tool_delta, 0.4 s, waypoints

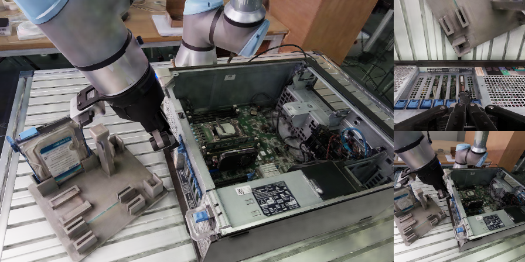R -8 350 306, 40 91 14, -31 -1 95, 0. Camera 512, 8 71 70, 99 -11 0

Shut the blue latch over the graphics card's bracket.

R504501509500500500500
